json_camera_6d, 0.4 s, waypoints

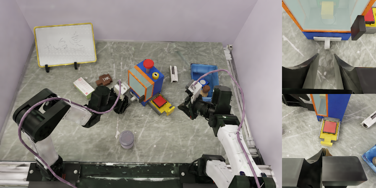R 167 50 908, -70 -28 65, 64 -65 41, 0. L -68 31 1019, 68 -31 67, 66 65 -37, 34. Camera 938, 4 -52 -86
{"right": {"position": [0.167, 0.050, 0.908], "rotation": [-0.312, -0.704, -0.637, 0.640, -0.652, 0.407], "gripper": 0.000}, "left": {"position": [-0.068, 0.031, 1.019], "rotation": [0.319, -0.691, -0.649, 0.662, 0.652, -0.369], "gripper": 0.034}}

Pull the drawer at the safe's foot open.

{"right": {"position": [0.167, 0.050, 0.908], "rotation": [-0.312, -0.706, -0.636, 0.640, -0.651, 0.408], "gripper": 0.000}, "left": {"position": [-0.069, 0.034, 1.020], "rotation": [0.318, -0.675, -0.666, 0.649, 0.667, -0.366], "gripper": 0.034}}
